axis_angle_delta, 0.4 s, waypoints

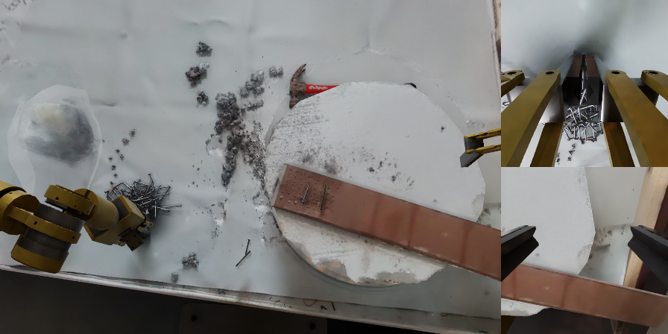R 432 -468 164, 0 1 -100, -1 -100 -1, 91. L 298 241 16, 9 6 -99, -64 77 -1, 5. Camera 123 -70 896, 36 8 -93, 6 -100 -6

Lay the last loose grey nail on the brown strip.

right position: 0.0 0.0 0.0
left position: -0.6 -0.4 0.1; rotation: 0.95 0.17 0.25 0.3; gripper: 0.0
